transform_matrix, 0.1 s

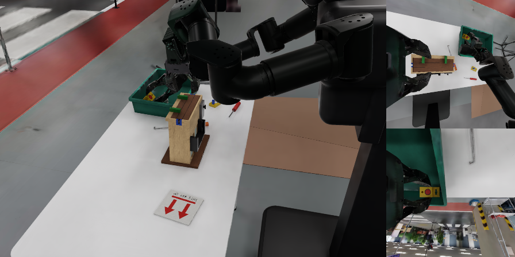R 712 -267 68, 77 3 -64, 64 1 77, 36. L 470 11 264, 1 -38 -93, -100 -3 0, 49. Camera 152 1109 837, 21 -82 -54, -97 -25 0
right matrix: -0.030 0.640 0.768 0.712 1.000 0.012 0.029 -0.267 0.009 0.768 -0.640 0.068; gripper: 0.036
left matrix: 0.024 -1.000 0.011 0.470 -0.925 -0.026 -0.379 0.011 0.379 -0.001 -0.925 0.264; gripper: 0.049

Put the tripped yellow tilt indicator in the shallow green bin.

right matrix: -0.003 0.639 0.769 0.722 1.000 0.001 0.003 -0.268 0.001 0.769 -0.639 0.062; gripper: 0.025
left matrix: 0.025 -1.000 0.011 0.470 -0.925 -0.027 -0.380 0.011 0.380 -0.001 -0.925 0.264; gripper: 0.050
